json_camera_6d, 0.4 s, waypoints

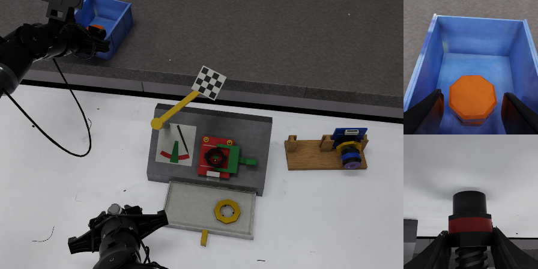R -150 144 774, -24 -19 95, -95 26 -19, 34. L -234 -213 913, 27 -35 90, 95 27 -18, 50. Camera 758, 0 -58 -81
{"right": {"position": [-0.150, 0.144, 0.774], "rotation": [0.207, 0.948, 0.242, -0.947, 0.256, -0.193], "gripper": 0.034}, "left": {"position": [-0.234, -0.213, 0.913], "rotation": [0.179, -0.899, -0.401, 0.945, 0.270, -0.184], "gripper": 0.050}}

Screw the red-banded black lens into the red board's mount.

{"right": {"position": [-0.130, 0.101, 0.745], "rotation": [-0.068, 0.983, 0.172, -0.924, 0.003, -0.383], "gripper": 0.000}, "left": {"position": [-0.236, -0.215, 0.907], "rotation": [0.191, -0.901, -0.389, 0.943, 0.278, -0.183], "gripper": 0.050}}
